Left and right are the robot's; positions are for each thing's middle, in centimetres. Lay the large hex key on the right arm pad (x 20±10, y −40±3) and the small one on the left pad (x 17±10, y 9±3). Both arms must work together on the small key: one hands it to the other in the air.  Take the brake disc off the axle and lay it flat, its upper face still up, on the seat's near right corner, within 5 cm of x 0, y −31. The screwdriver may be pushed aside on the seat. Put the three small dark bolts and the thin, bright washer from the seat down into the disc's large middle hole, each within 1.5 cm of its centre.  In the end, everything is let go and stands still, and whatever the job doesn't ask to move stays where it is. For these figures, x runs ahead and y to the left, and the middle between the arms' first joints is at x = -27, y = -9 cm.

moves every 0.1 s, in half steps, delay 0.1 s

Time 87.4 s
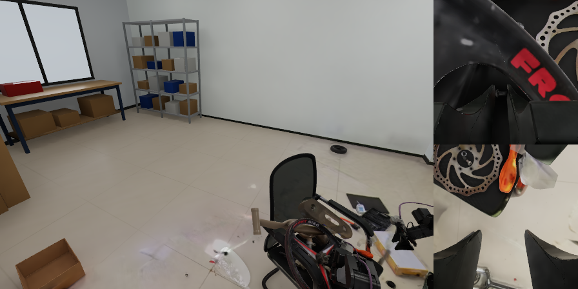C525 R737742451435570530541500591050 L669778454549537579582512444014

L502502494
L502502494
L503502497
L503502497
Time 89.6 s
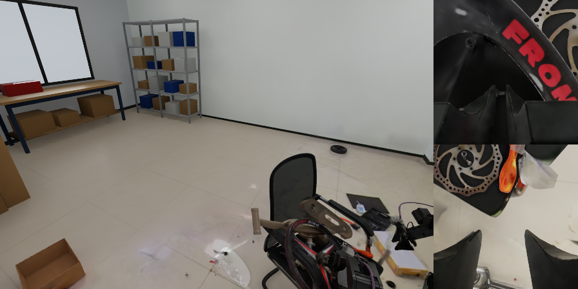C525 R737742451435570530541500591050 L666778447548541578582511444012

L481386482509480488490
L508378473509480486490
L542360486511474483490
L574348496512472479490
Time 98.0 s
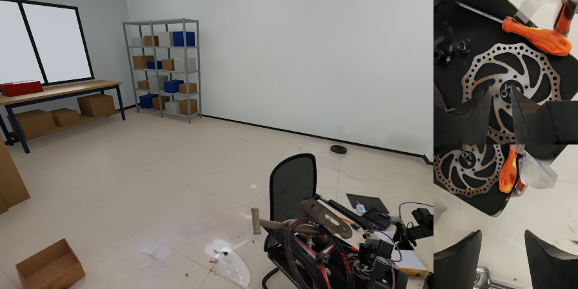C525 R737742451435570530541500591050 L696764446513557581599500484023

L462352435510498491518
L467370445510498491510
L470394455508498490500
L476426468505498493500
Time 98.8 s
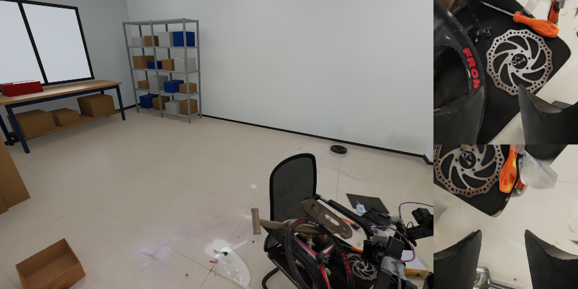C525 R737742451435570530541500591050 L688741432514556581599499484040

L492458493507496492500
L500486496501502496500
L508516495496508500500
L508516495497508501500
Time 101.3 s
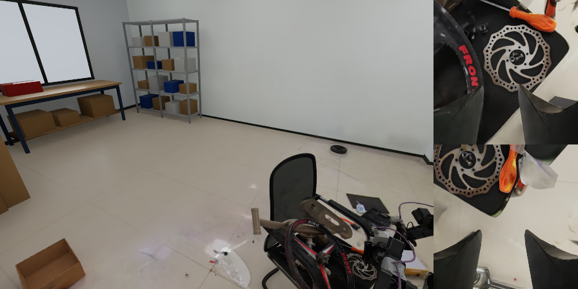C525 R737742451435570530541500591050 L689742431516558580598500481040

done
